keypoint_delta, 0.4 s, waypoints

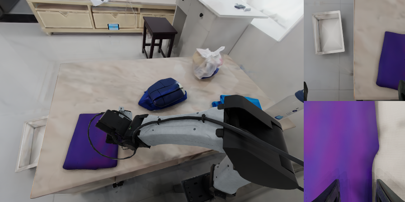R -88 537 198, -36 88 31, 93 36 7, 39. L -382 255 128, -12 88 46, 96 -1 27, 98. Camera 1011, 10 80 59, 99 -12 0

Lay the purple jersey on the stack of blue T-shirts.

R506511498500504498509504498 L500500500500500500500500500
